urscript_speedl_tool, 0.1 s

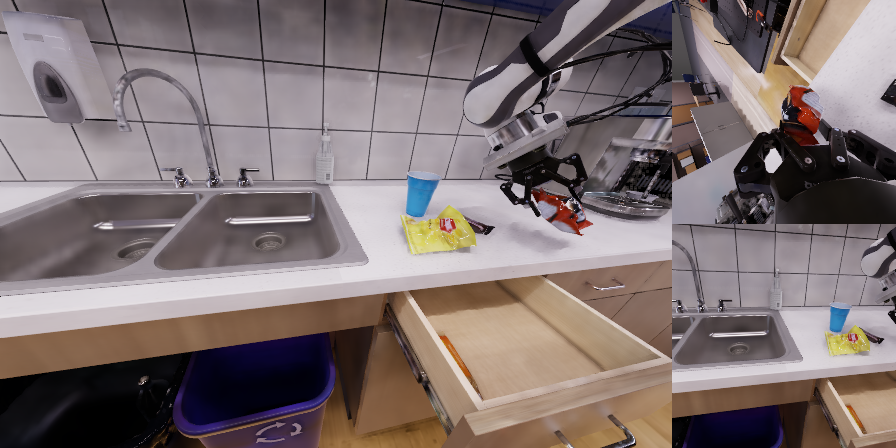R 510 160 444, 51 73 -46, -54 68 49, 63. Camera 441, 2 46 89, 100 -5 0

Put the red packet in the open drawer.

speedl(in_tool([0.000, 0.001, 0.004, 0.00, 0.00, 0.00]), a=5)
rq_move(69)
